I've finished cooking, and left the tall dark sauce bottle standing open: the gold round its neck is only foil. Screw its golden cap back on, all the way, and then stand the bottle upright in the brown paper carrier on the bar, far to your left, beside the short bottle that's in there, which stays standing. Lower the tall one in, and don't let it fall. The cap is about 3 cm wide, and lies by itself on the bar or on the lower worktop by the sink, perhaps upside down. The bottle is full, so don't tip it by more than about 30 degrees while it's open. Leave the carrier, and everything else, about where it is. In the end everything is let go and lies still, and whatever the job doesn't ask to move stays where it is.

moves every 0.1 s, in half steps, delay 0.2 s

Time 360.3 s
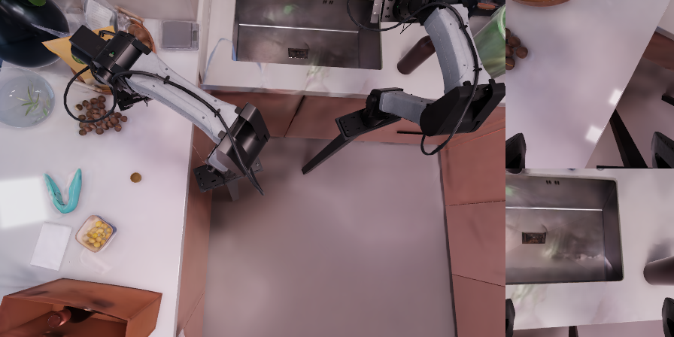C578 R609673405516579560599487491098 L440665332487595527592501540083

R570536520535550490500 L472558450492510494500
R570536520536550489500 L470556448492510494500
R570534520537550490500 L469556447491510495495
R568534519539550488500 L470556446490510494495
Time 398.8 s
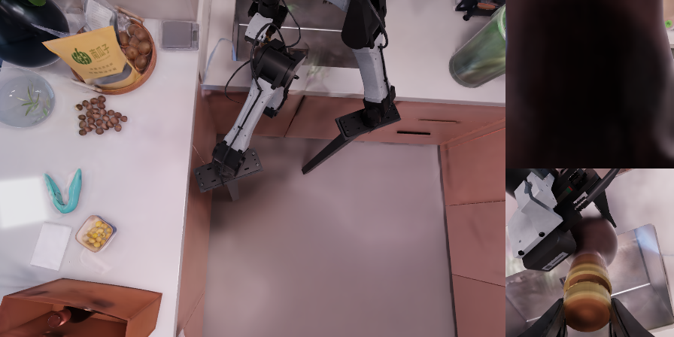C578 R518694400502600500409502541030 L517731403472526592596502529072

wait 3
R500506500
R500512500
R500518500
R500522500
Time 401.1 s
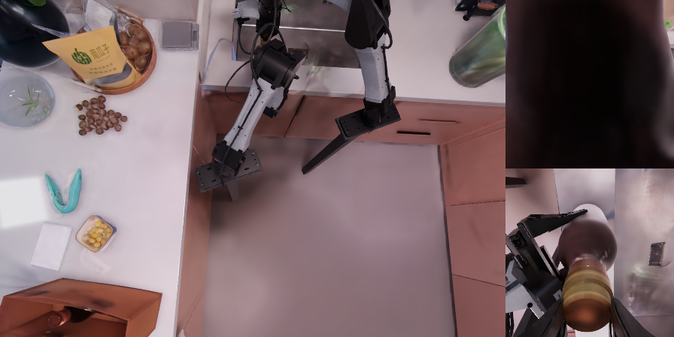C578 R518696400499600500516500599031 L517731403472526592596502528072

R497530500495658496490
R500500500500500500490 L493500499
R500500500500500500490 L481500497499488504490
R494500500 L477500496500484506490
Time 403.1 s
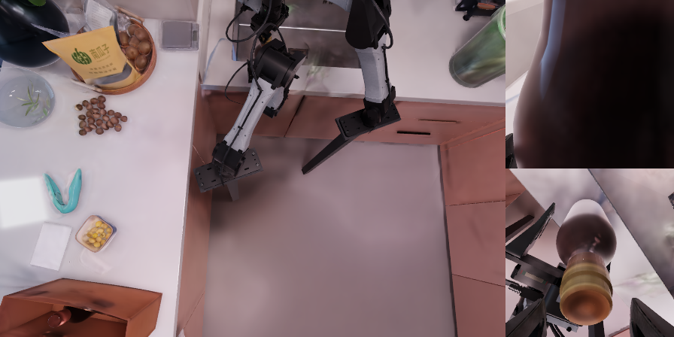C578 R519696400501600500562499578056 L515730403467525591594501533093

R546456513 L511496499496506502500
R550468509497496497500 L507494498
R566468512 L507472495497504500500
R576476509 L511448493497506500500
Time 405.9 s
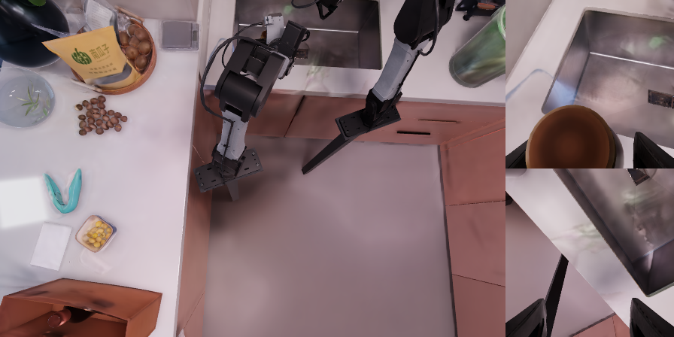C578 R564683413501600499561500579056 L519707402479561576597504524060

R501500496 L500478506505498497500
L499484504
L499492502
hold
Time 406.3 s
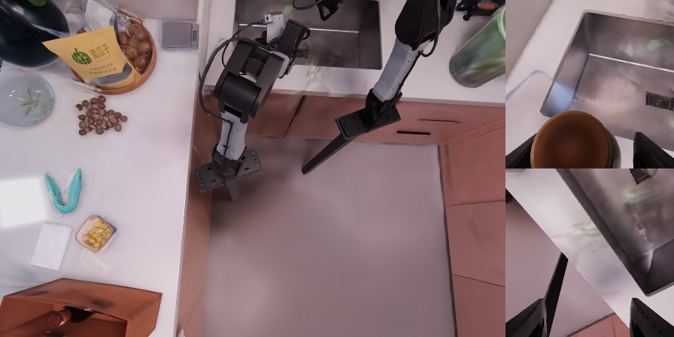C578 R565683413501600499560500580056 L519704403480560577597502524060

hold
hold
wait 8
L494502498500500500490
L488502498500500500490
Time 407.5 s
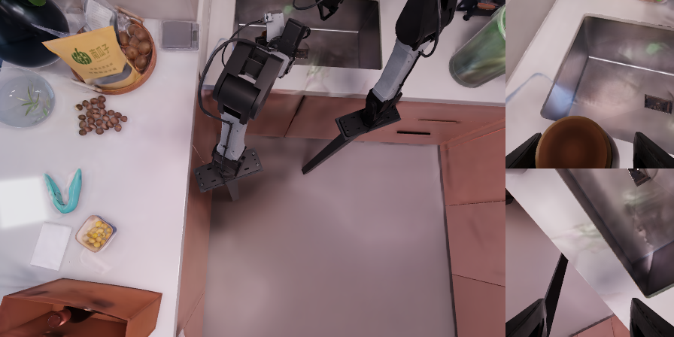C578 R565683413501600500560500580056 L519704403480560578597501525060

L490502497500500500460
L494504495500500500460
L500504494500502500466
L501502493500502500468
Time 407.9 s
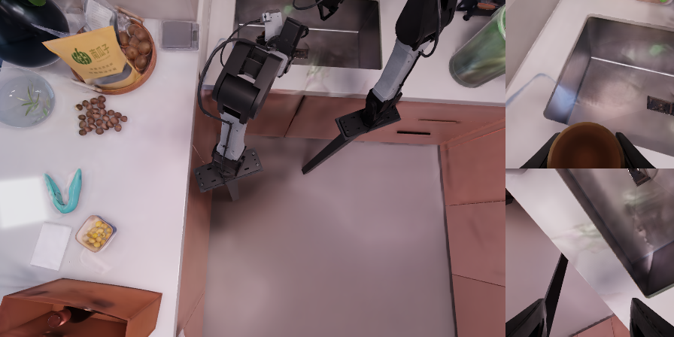C578 R565683413501600500560500580056 L518704403478560577597501526035

L501504493500502500468
L501504493500502500468
L501496496
L501490498503502500490
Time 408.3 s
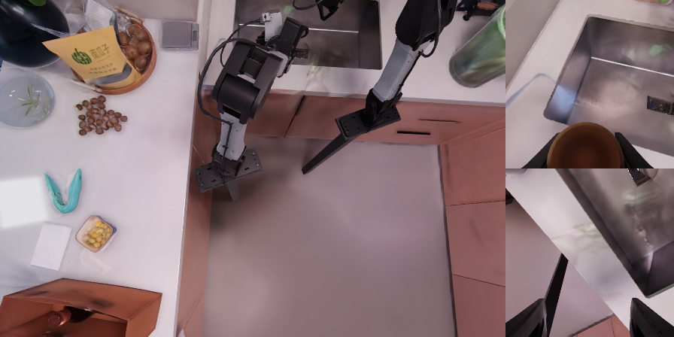C578 R565683413501600500560500580056 L518704403479560577597501526034

L503474503504500498490
L504456508508500496490
L504418517515498495490
L505380525523496491490
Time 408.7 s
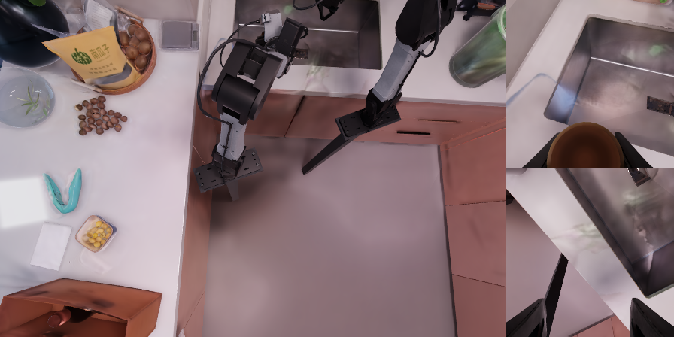C578 R565683413501600500560500580056 L517704403479560577597501526034

L490350521530488489490
L495352530534488487490
L501358543540488487490
L491340545544484485490
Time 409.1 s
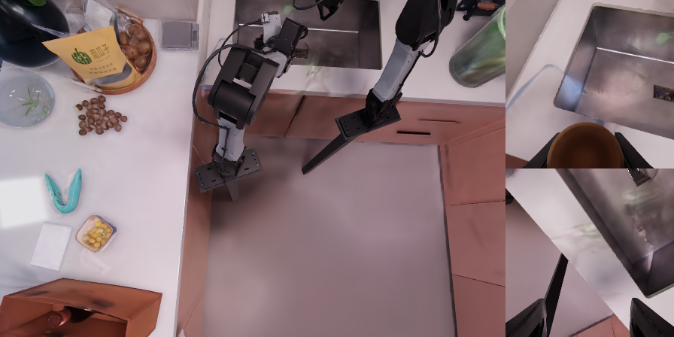C578 R565683413501600500560500580056 L516702399477564573597505525034

L491352545544484485490
L492360543543484487490
L468348522543476489490
L474360525542478491490
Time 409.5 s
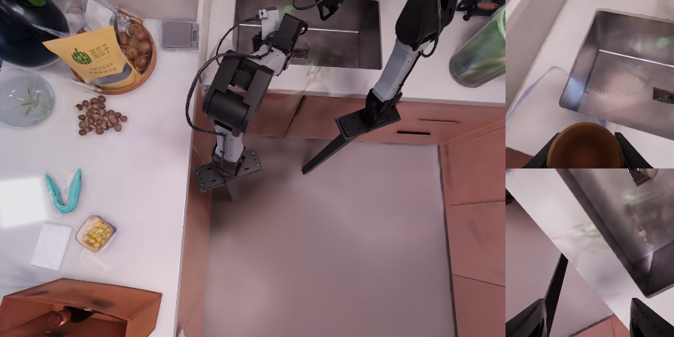C578 R565683413501600500560500580056 L514696398477564574596504527034

L449342504542470491490
L457356513542472491490
L448358503538470493490
L440364496536468494490
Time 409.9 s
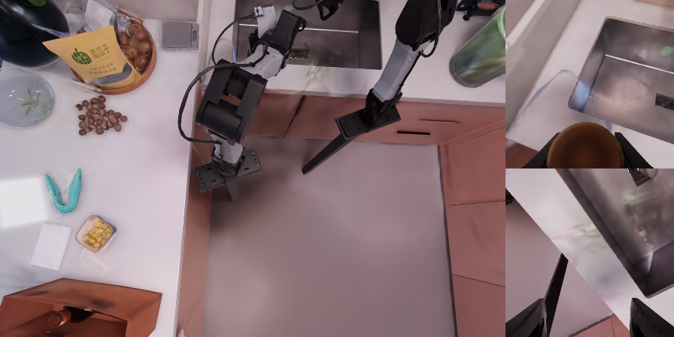C578 R565683413501600500560500580056 L510690395473562574595502532034

L435362487535466496490
L429356482535464496490
L425354481537462497490
L425356481535462499490
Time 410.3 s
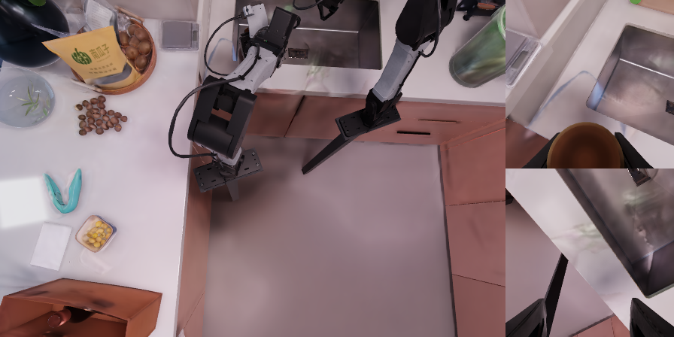C578 R565683413501600500560500580056 L502683389467562571591502541034

L426356479535462499490
L424354478537462500490
L424356475536464501490
L422358471534464503490
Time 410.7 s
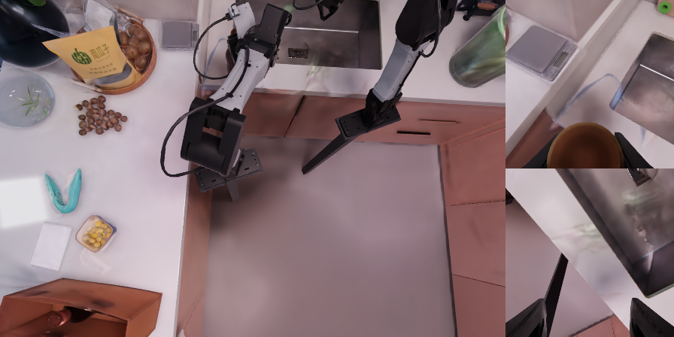C578 R565683413501600500560500580056 L493676382458562566585502552034

L421360469533462504490
L422364468533464504490
L420368464532464506490
L417370458533464507490
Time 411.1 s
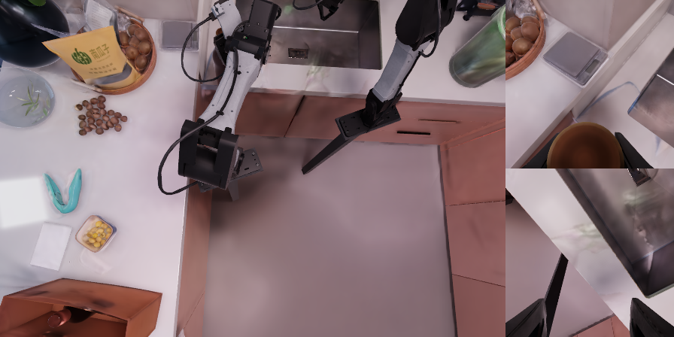C578 R565683413501600500560500580056 L483667376450562561578502562034

L418372457532464509490
L415376454531464510490
L415378454529464512490
L417382453531466513490
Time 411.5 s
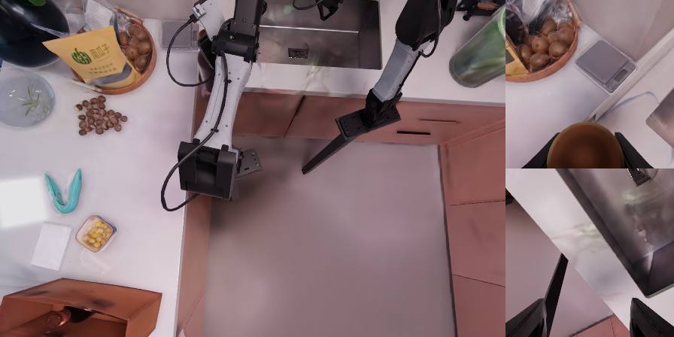C578 R565683413501600500560500580056 L473660368443562554570501572034

L417384450530466515490
L418384448530468515490
L418384451528470516490
L421386451528472516490
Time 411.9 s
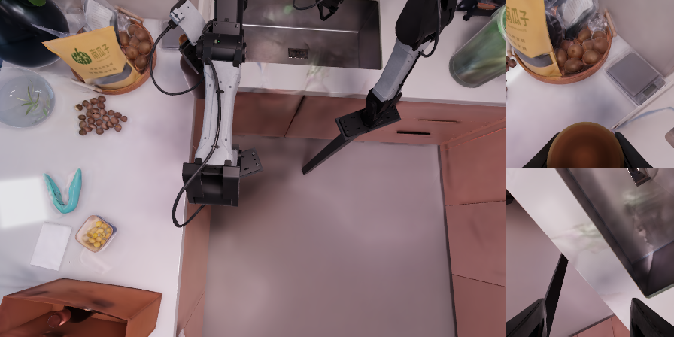C578 R565683413501600500560500580056 L462654360436561546559501581034

L424388451525474516490
L430390453525476516490
L434390451525478516490
L435390450525478516490
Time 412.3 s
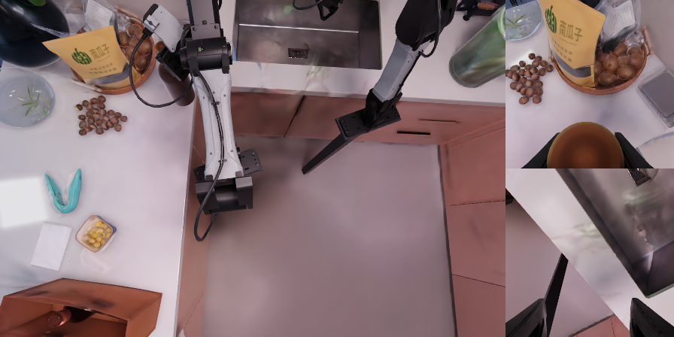C578 R565683413501600500560500580056 L450648350428560536546502589034

L438388450526480519490
L439386448524480521490
L440386447525482524490
L443384446525482524490
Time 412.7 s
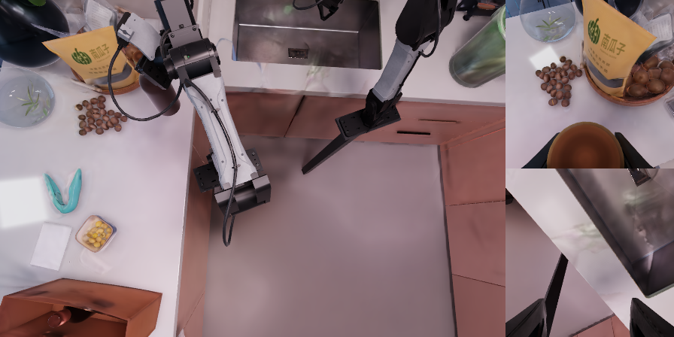C578 R565683413501600499560500580056 L441643340424560525534503594034

L446382443523482525490
L449380443522482527490
L452380446522484529490
L456382444519484530490
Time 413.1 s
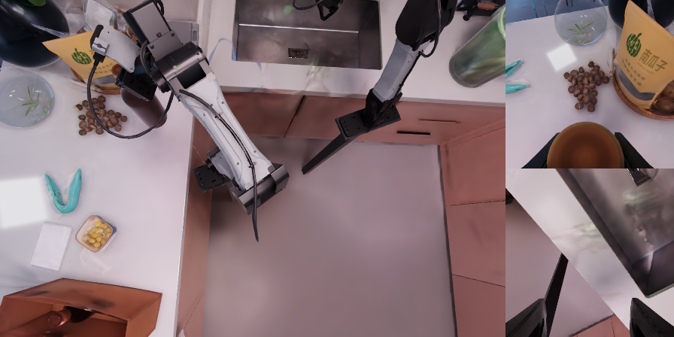C578 R565683412501600499560500580056 L433639328422560515521503598034

L458382441518486531490
L461382441517486533490
L462380439514486533490
L462380439513486534490
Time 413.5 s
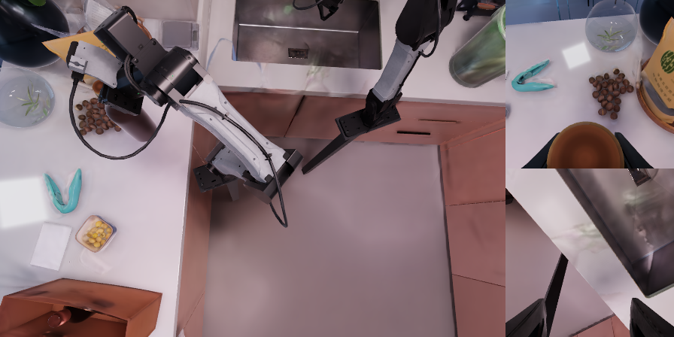C578 R565683412501600499560500580056 L428634316420560505509503600034

L464380440511488536490
L467380437510488537490
L469378437507490538490
L471376439504490538490
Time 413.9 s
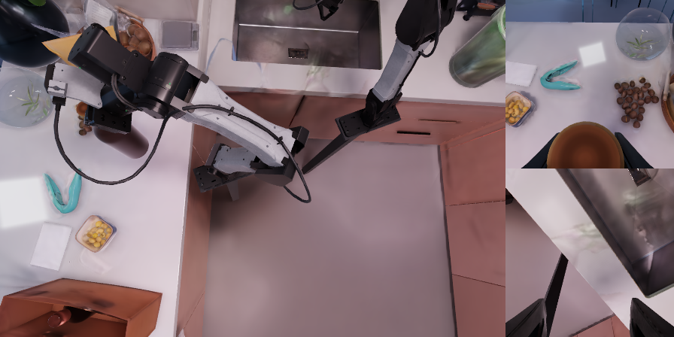C578 R565683412501600499560500580056 L425629302421561495495503600034

L472376440503490539490
L475376437500490540490
L476376435498492540490
L478376434495492540490
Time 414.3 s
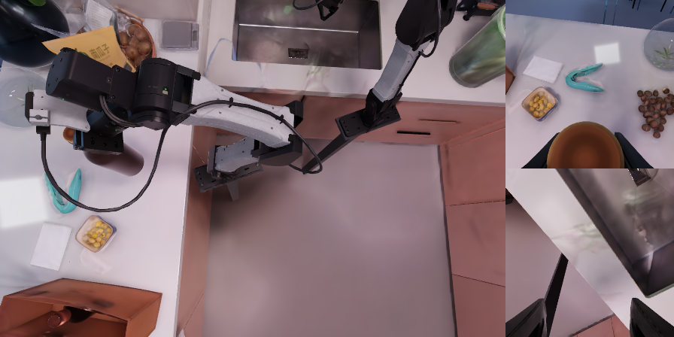C578 R565683412501600499560500580056 L424625288423562485482502598034

L476376432492492540490
L474376435489494541490
L473376433488492539490
L473376430486492541490
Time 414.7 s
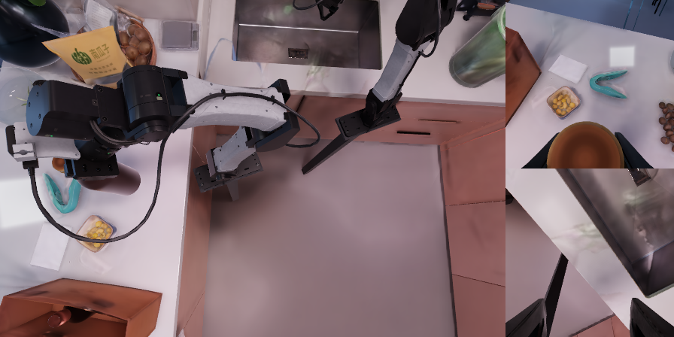C578 R565683412501600499560500580056 L424620274426563475469501595034

L473376430485492540490
L476382427482492540490
L478386424480492538490
L480392425479492537490
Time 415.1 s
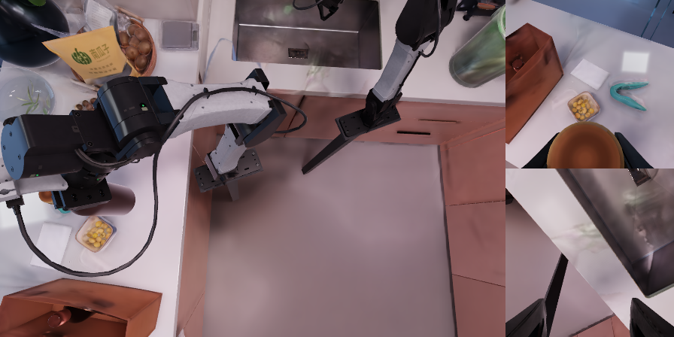C578 R565683412501600499560500580056 L424616261429563467458500591034

L481396423477492536490
L481400421476492535490
L482404419475492536490
L482404416473492535490
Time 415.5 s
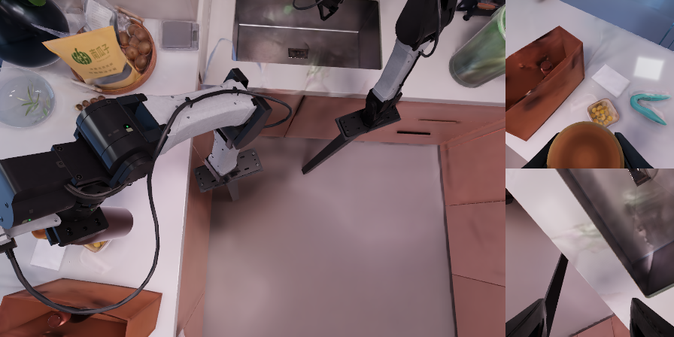C578 R565683412501600499560500580056 L425614247434563460447499585034

L480402415470492535490
L476396420466494537490
L472390434465498538490
L471386444463500537490
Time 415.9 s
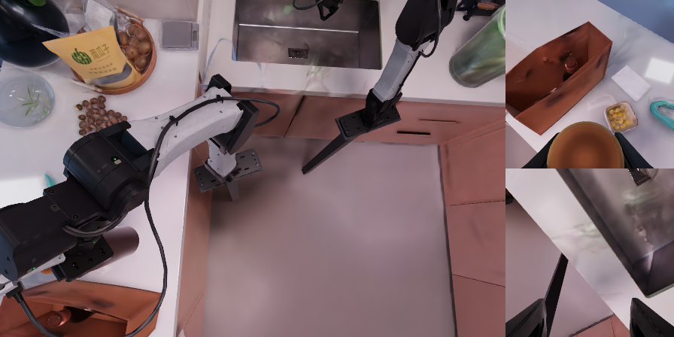C578 R565683412501600499560500580056 L427617235441566454438498578034

L471384451463502537490
L471384454463502537490
L473384458463502537490
L470386467463504537490
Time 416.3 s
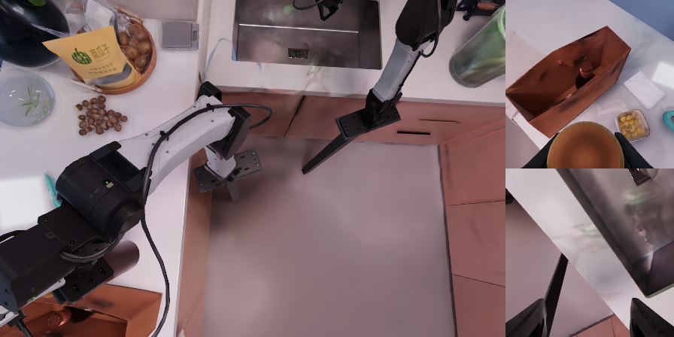C578 R565683412501600499560500580056 L428618227444566451433498574034

L471384470462506536490
L471384470463506534490
L472386468463504534490
L472386465463504534490
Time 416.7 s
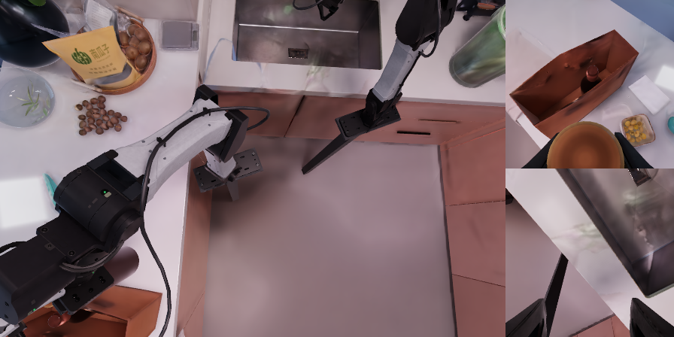C578 R565683412501600499560500580056 L428618224444566449432498573034

L473390470464504533490
L474388475464504533490
L473386479463506534490
L475386484463506534490
